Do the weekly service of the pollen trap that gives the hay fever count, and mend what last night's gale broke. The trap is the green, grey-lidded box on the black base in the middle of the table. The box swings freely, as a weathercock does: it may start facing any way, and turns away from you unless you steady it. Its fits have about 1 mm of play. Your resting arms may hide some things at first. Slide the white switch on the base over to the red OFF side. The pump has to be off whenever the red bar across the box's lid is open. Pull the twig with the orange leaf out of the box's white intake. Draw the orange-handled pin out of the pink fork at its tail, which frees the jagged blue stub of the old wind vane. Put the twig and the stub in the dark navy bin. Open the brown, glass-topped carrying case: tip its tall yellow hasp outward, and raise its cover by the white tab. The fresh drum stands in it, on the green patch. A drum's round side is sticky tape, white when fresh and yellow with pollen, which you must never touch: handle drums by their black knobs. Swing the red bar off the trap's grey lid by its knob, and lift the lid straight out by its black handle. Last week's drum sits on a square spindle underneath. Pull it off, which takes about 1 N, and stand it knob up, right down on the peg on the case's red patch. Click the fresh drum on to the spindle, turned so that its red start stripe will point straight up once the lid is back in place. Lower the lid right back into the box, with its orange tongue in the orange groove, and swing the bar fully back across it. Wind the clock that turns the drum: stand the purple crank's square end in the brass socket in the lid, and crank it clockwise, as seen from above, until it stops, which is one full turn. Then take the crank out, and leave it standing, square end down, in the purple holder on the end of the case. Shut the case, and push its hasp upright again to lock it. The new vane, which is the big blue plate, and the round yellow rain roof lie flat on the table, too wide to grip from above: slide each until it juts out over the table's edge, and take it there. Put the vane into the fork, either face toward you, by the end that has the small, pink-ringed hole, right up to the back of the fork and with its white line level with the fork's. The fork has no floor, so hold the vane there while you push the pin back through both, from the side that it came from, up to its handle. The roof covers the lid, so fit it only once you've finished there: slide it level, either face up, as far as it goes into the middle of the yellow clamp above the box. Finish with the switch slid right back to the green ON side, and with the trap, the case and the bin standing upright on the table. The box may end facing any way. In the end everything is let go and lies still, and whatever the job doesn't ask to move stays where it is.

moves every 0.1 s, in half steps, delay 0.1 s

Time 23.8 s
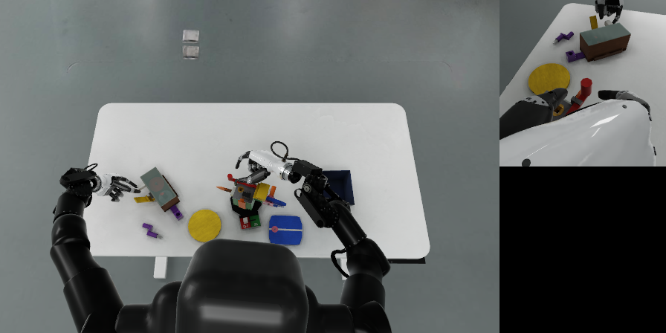C568 R484764351417551478474500597033e569737279 L398791348585552504455569556045e394704286

R502506506e507490507 L504502502500496498500
R505506508 L506500501
R504506506 L502500502
R502506506 L502498506502496498500
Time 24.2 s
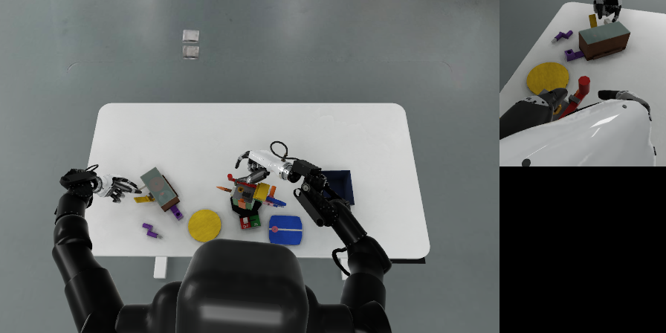C568 R484765352417551478474500597033e570736280 L399792348586551505455570555045e394705286

R502506506 L504498506
R502506506
R502504504 L500500502500498498500
R502504504
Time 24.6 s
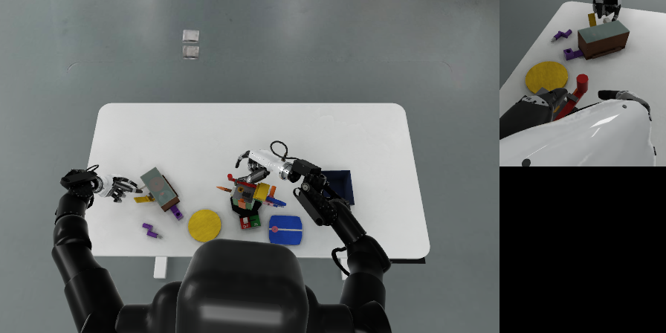C568 R484766352417551478474501597033e569736281 L399792348586551506455570555045e394705286

R502502504
hold
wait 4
R490506499498500500500 L510496495
R480512496 L519494488
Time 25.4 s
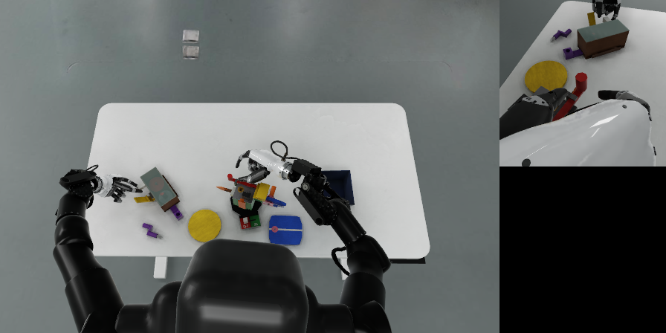C568 R484767353417551478475501597033e569736281 L400792348586550507455571554045e394705285

R475512492 L517490487
R479512494498498500500 L508480495
R481514494 L506472503
R481512494 L507468509
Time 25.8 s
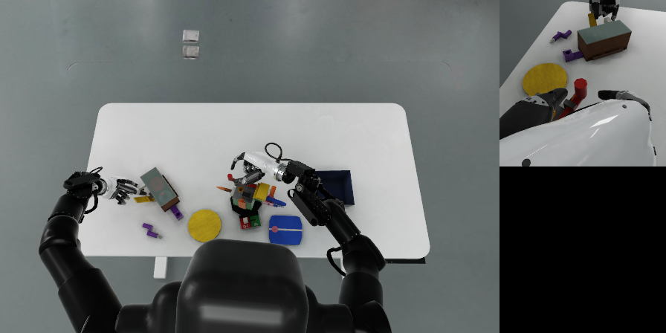C568 R480769352417551477474502597033e566737281 L403790346586550507455571554045e390700284

R481508494 L507470507
R490508497498500500470e501492508 L509472509
R498506498498500500470e507488509 L511472513
R504502504500500498492 L513472515
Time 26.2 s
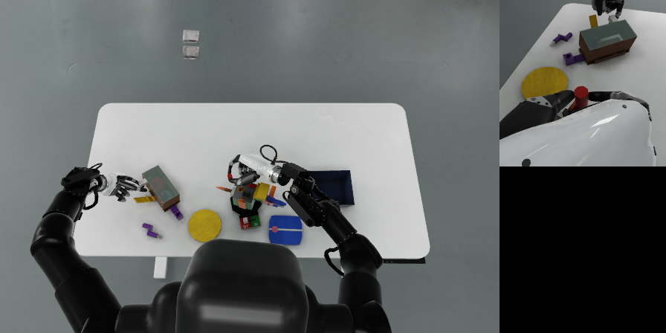C568 R476770351417550476474502596013e565737282 L405785347586550507454571554045e389695284

R504502502500500498492 L513472515
R502502500500500498492 L513472515
L515476517
L520478518
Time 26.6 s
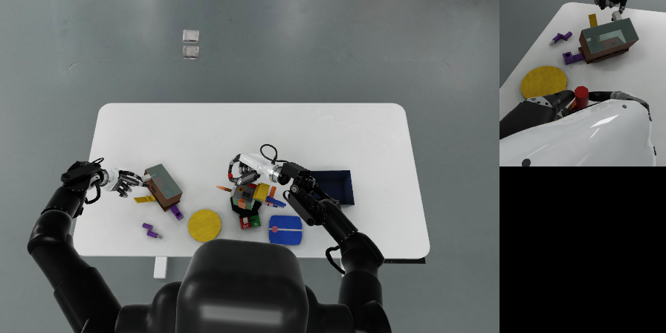C568 R477770351417550476474502596013e565736283 L408780350586550507454571554045e389693285

L522480518
L524480518
L524482518
Re508492505 L524486520e522490518
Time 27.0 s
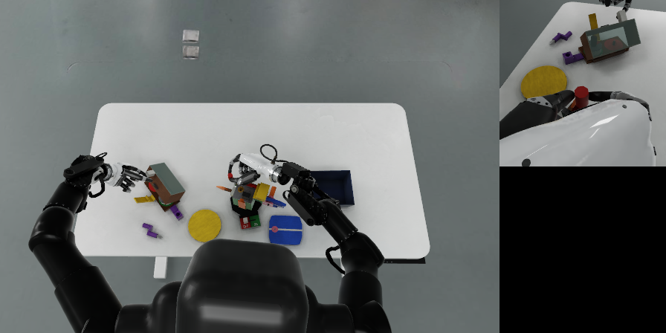C568 R477770351417550476474502596013e566736283 L412777353586550507454571554045e391691286

Re508490505 L524488520e526492520
L528486524
L526490522
L524492520
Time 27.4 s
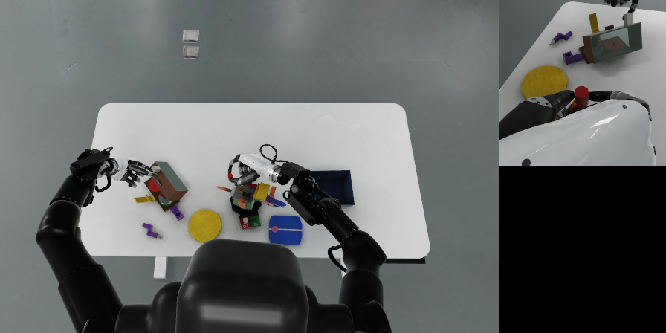C568 R477770351417551476474502596013e566735283 L416775356586550507454571554045e394690289

R506502503 L526494520
R509502507 L526498520
R511502511 L528500520
R511502511 L528502520e536508519
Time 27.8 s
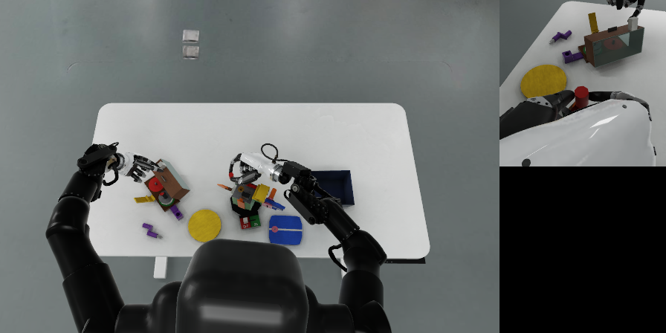C568 R478770352417551476473502596013e567734284 L420774360586550507454571554045e398692292

R509502509 L523504516e536508517
R515502513 L521498516
R521502516 L517500511
R526502520 L513504509
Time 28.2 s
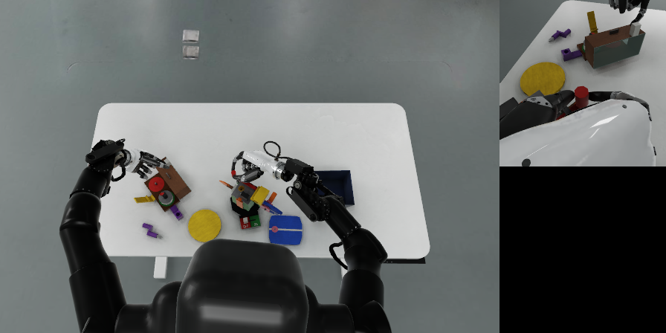C568 R480770354417551476473502596013e567733285 L424775363586550507454571554045e404693294

R526502520e511482511 L513506507
R527502516e513484509 L512506505
R531502513 L510506505
R531502513 L508506505
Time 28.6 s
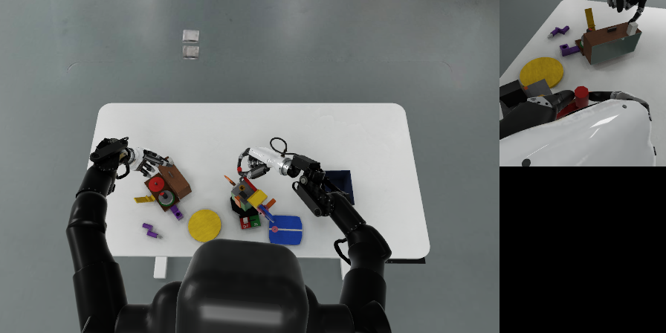C568 R485770356417550476473502596013e569731286 L427776365586550507454571554045e406695295

R531502513 L508506505
R533502509 L500500496e508498503
R533502505 L491496489
R534502503 L485486491
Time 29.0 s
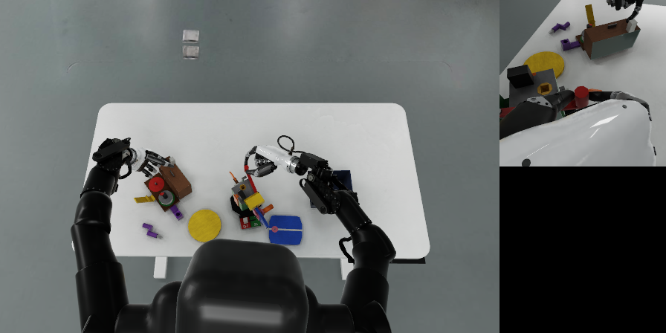C568 R490770358417550475473502596013e572729286 L427777364586550507455571554045e408696296

R534502503 L481486492
R532502499 L486490495
R532502497 L492494501
R532502493
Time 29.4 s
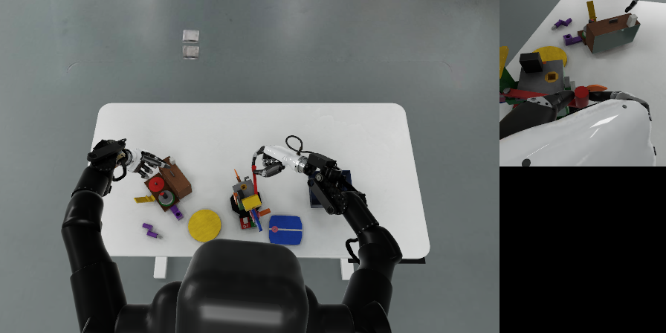C568 R496770358417551476473502596013e575728284 L425775363586550507455571554045e405692295

R532502493498502502492
R531502489
R529502488 Le510498505
R527502484 Le512498505
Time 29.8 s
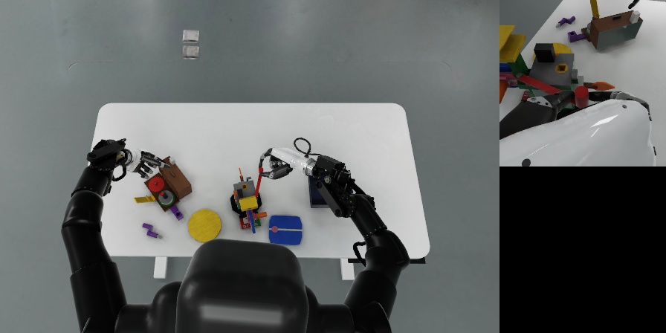C568 R502770356417550476473503596013e579728282 L424775363586550507454571554045e405692295

R527502484 L506496503
R527502482 L504498502
R524502480
R522502480
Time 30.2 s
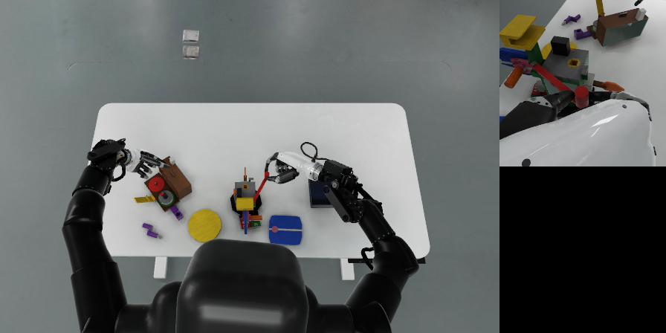C568 R506770352417550475473503596013e584728278 L425775363586550507454571554045e406691296

R522502480
R520502478
R518502476
R516502475
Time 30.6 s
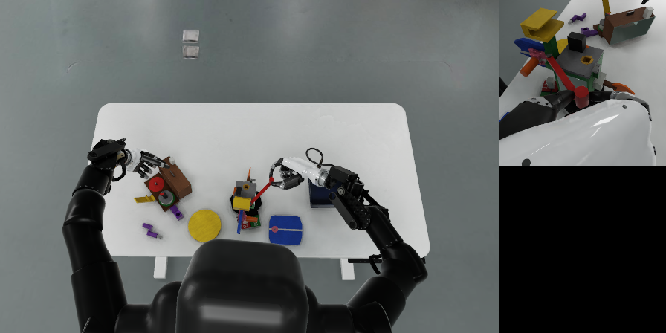C568 R510770347417550475473503596013e588728274 L425775363586550507455571554046e406691296

R516502475 Le510500505
R514502475e524488480 Le512500505
R512502473e522488480 L506496501
R510502471
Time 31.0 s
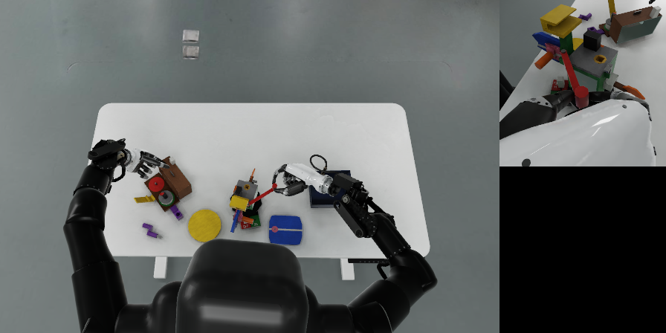C568 R512770342417549476474503596013e592726269 L425775363586550507454571554046e407690296

R508502471
R506502473
R504502472
R502502472
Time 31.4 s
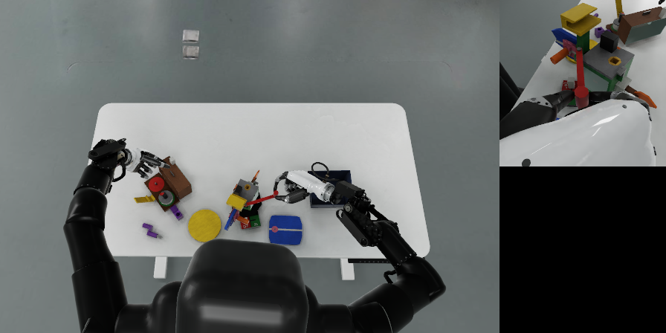C568 R513770336417550476473503596013e595725265 L425775363586550507454571554046e407690296

R502502472
R498500472
R496500472
R494502472
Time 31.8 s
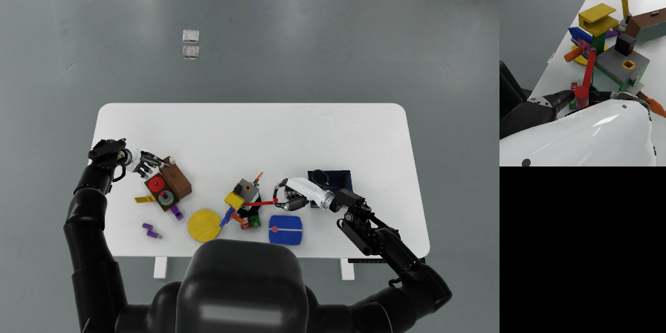C568 R512770330417550476474503596013e598725261 L425775363586550507455571554046e407690296

R494502472 Le510502503
R490500473 Le510502503
R488500473 L506498503
R486500473 L504500502
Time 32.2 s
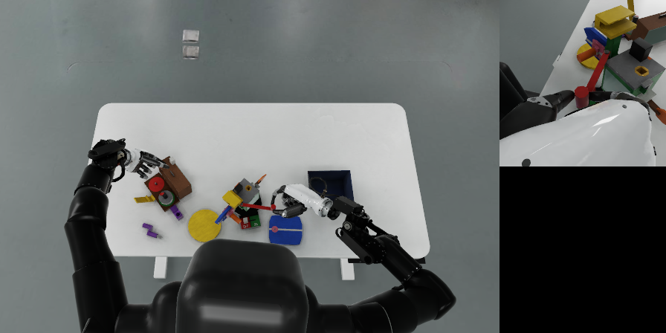C568 R510770325417550476474503597013e599725258 L424775363586550507454571554046e408690296

R488500475
R486500477
R482500477
R480500478
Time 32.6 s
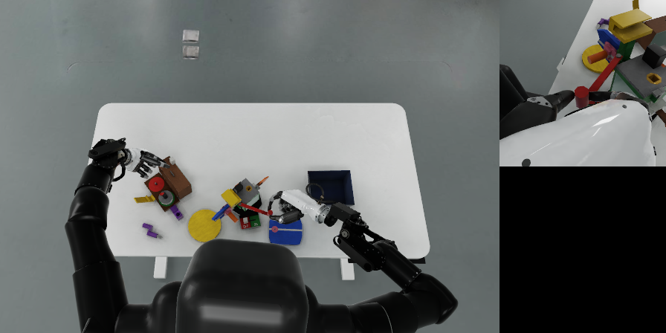C568 R508770320417550476474503597013e599725256 L425775363586550507455571554046e408690297

R478500478
R476500478
R480500482
R480500482
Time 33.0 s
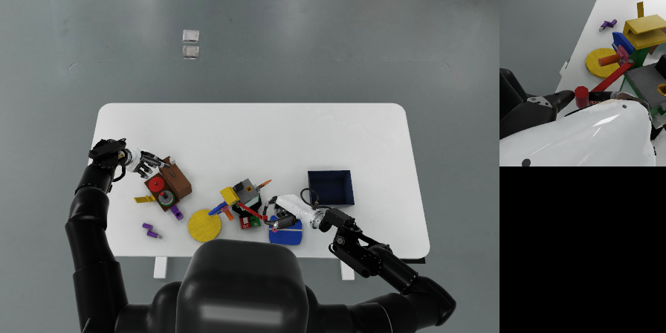C568 R504770317417550476474503597013e599726255 L425775363586550507455571554046e408690297

R478500482
R478500482
R485500489
R485500491 Le510502503
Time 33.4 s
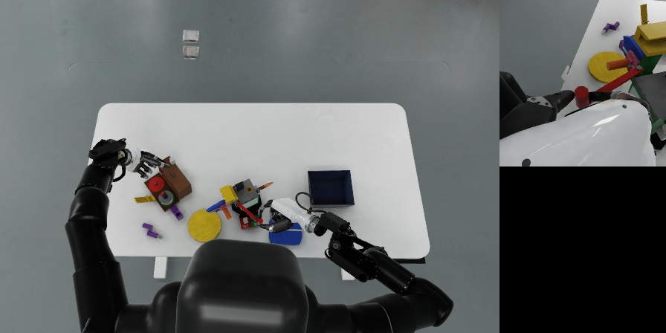C568 R500770314417550476474503597013e598728255 L425775363586550507455571554046e408690297

R483500489 Le512502505
R483500489 L504496504
R483500489 L504496502
R487500491
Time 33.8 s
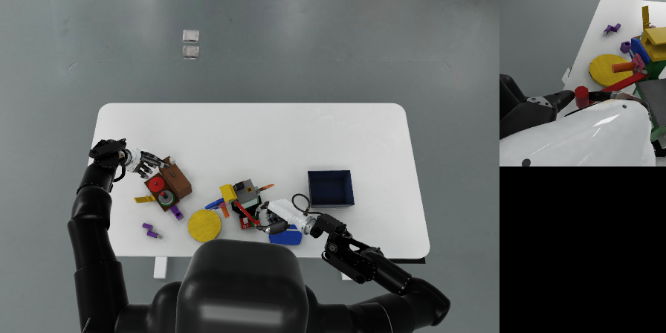C568 R498770313417550476474503597013e597729255 L425775363586550507455571554046e409690297

R489500493
R487500493e499500506 L498496502
R485500491 L498498502
R487500491 L498498500
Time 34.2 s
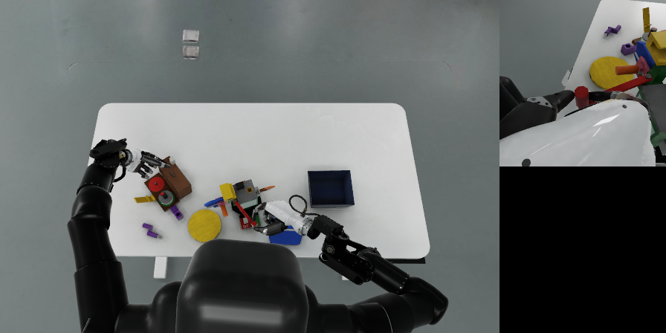C568 R496770312417550477474503597013e596730256 L425775363586550507455571554046e409689297

R489500493
R489500493
R492500495
R492500495
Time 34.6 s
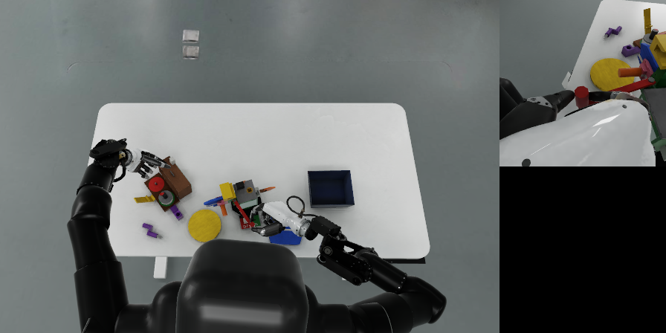C568 R494770311417550477474503597013e595730256 L425775363586550507455571554046e409689297

R492500495
R491500493
R491500493
R489500493
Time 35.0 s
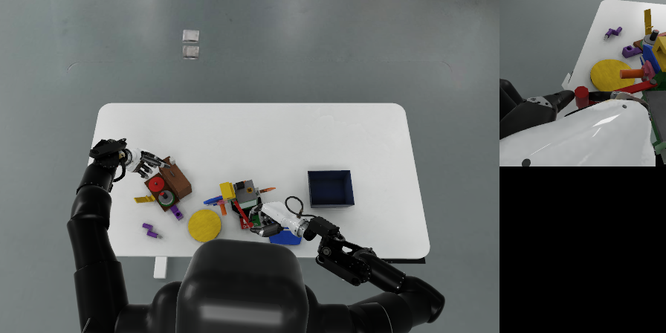C568 R493770311417550477474503597013e595731256 L425775363586550507455571554046e409689297

R490500495
R492500495 Le510504503
R492500495 Le510504503
R491500493 L508498501
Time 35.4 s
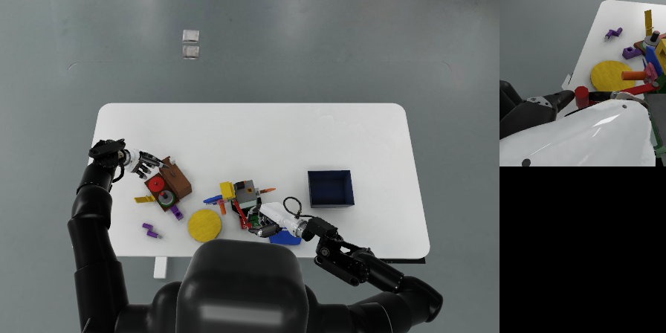C568 R492770311417550477474503597013e594732257 L424775363586551508454570554046e410689297

R489500493 L506500501
R492500495 L504500502
R496500494 L504502498
R498500494 L504502498
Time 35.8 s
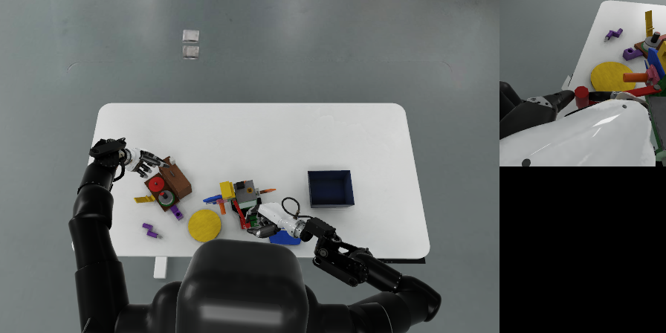C568 R491770310417550477474503597013e594732257 L424775363586550507454570554046e410689297

R498500496
R496500496
R496500496
R498500494
R498500496
R498500496
R498500496
R498500496
R498500496
R498500496
R498500496
hold
R493500493
R487500489
R491500491500500500518
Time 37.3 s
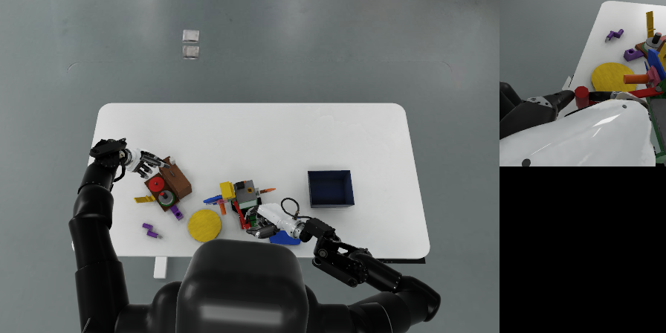C568 R490770310417550476474503597013e593733257 L425775363586550507455571554046e411689298

R496500494500500500518
R498500498500500500510
R500496504
R500496504
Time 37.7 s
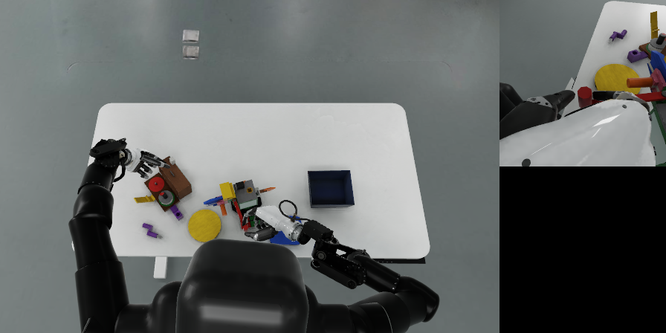C568 R489771308417550475473503596021e593733257 L425775363586550507455571554046e411689298

R500496504
R500498506
R526498518
R551498530
R556498552
R547494564
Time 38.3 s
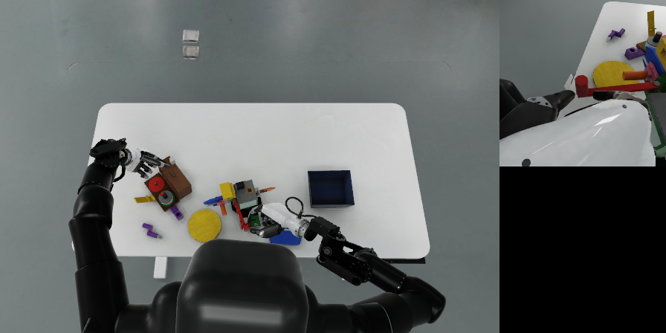C568 R495770311417549475473503596021e595730257 L425775363586550507455571554046e411689298

R540486569504500498500
R538494569
R536500573502500500500
R536504573
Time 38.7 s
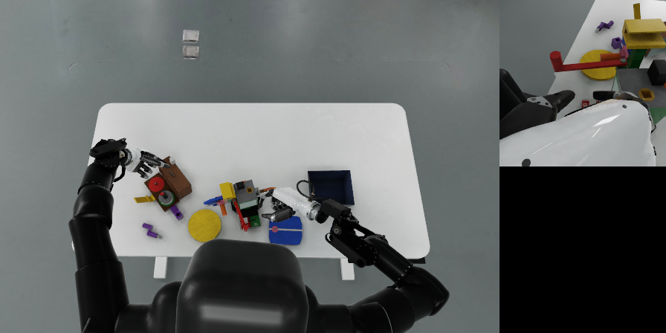C568 R503770323417550474472504596021e596727261 L425775363586550507455571554046e411689298

R532512570
R529522564502500502500
R525524554
R518518543
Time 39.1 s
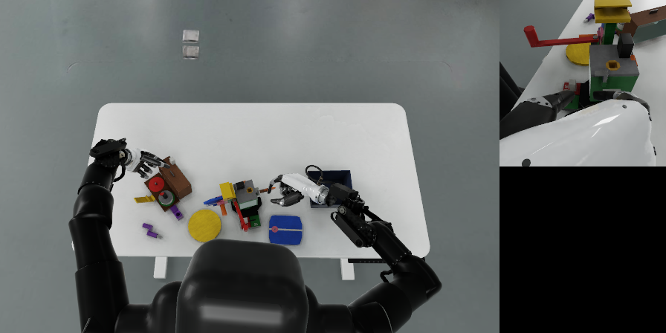C568 R510774336417550474471503596021e593727267 L425775363586550507455571554046e411689298

R513514535
R510514529
R510514525
R508510519
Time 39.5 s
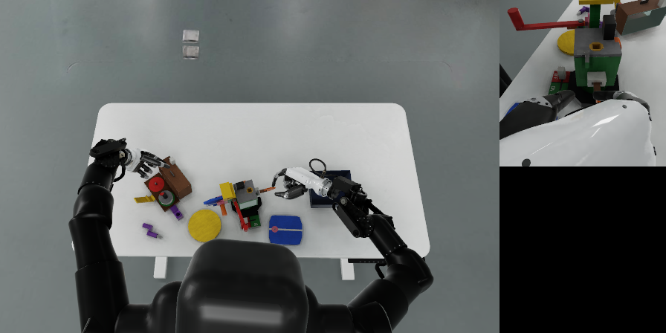C568 R513778342417549474472503596021e590727271 L425775363586550507455571554046e411689298

R505508518502498500500
R503506516
R503504516
R503504514
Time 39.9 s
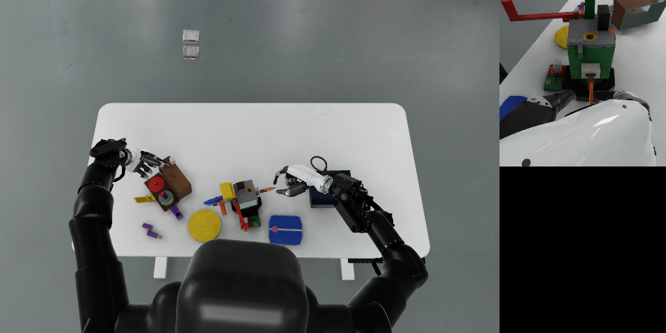C568 R514780345417550473471503596021e588728274 L425775363586550507455571554046e411689298

R505506514
R503504512
R501500508
R498498504
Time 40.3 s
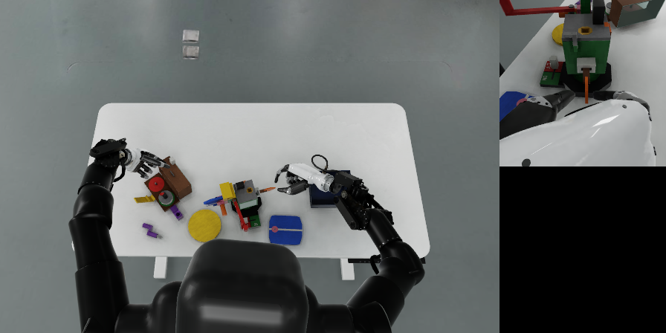C568 R515781347417550473471503596021e587728275 L425775363586550507455571554046e411689298

hold
hold
R492508503
R484518503
R482520501
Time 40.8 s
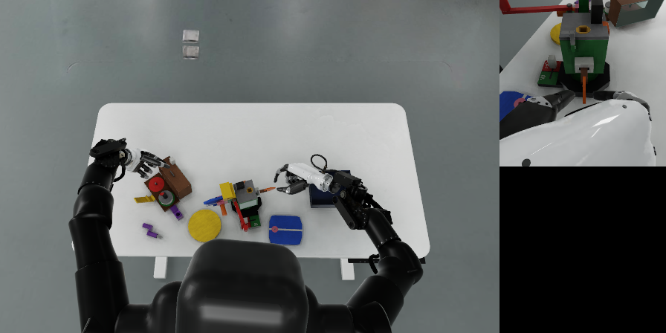C568 R514782347417550474471502596021e586728276 L425775363586550507455571554046e411689298

R486514503
R488510501
R488508501
R490510499
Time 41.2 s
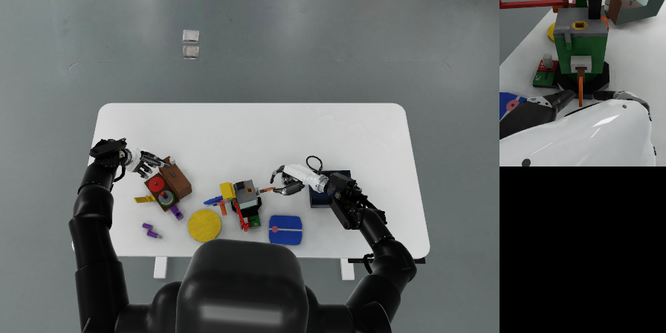C568 R511785348417550473471502596021e583730277 L425775363586550507455571554046e411689298

R490510499
R490510499498500500500
R494508499
R496504500500500500475
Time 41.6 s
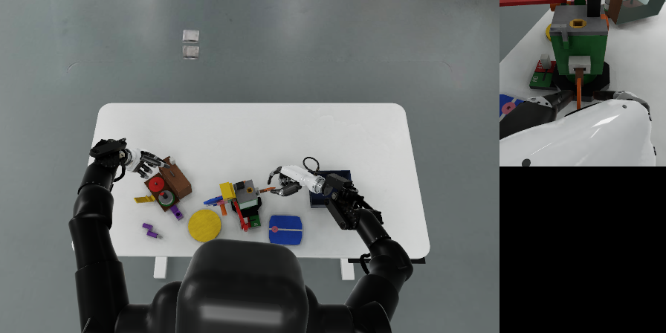C568 R509787347417549473471503596021e582731277 L425775363586550507455571554046e411689298

R498500500500500500475
hold
hold
hold
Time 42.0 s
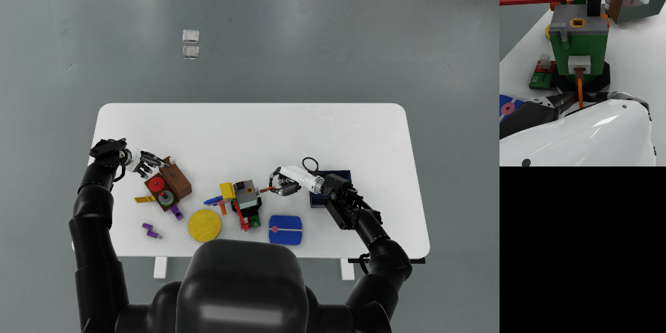C568 R509787347417549473471503596002e581731277 L425775363586550507455571554046e411689298

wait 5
R516500505
R531500509
R549488514503500494500
R557476511505500488500
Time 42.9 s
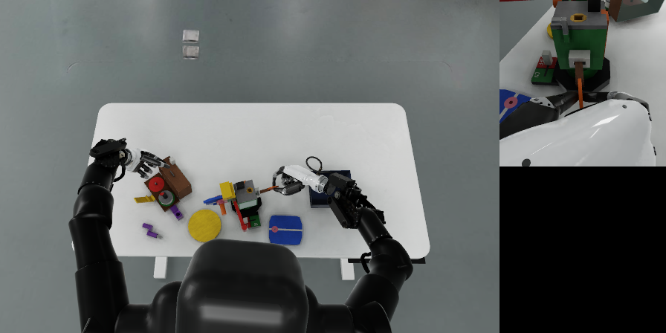C568 R513787348418550473470503595002e583730277 L425775363586550507455571554046e411689298

R563468509506502479500
R567466505508502473500
R554470502508500477500
R560482503508500473500
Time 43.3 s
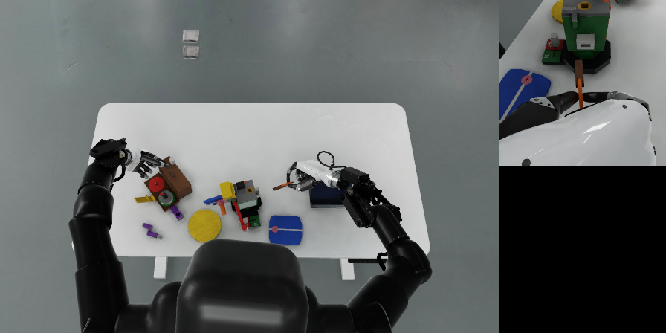C568 R525781349426562475471504596002e590723275 L425775363586550507455571554046e411689298

R568490502509502469500
R554492504508502477500
R554500502506500477500
R566508501507500469500
